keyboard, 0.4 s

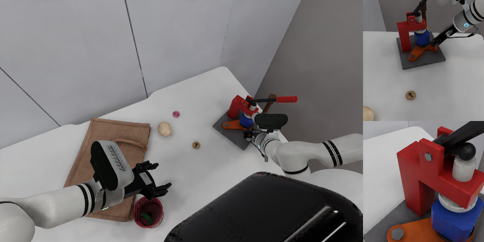R 274 724 379, 1 75 66, 100 0 -2, 14. L -59 544 151, 58 71 40, 56 0 -83, 58. Camera 776, 0 86 51, 100 0 0

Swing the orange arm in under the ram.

R> w1 i1 q1 x8
